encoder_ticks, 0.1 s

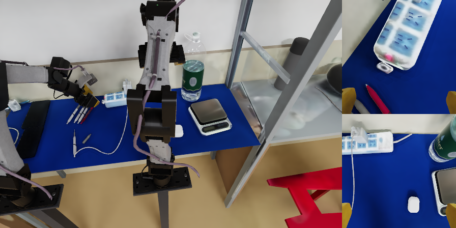R joints -12 77 99 -83 -7 -12, 280 -270 318, 51 2 -86, 3 -100 0, 94. L joints -13 111 75 -27 33 39, 414 39 80, 25 -61 -75, -88 -46 8, 87. Camera -330 -211 708, 68 -11 -73, -15 -99 0
1911,2920,3173,1109,1971,1915,94,1895,3311,2902,1743,2421,2492,87

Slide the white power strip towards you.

1911,2920,3173,1109,1971,1915,94,1891,3394,2995,1730,2520,2624,87
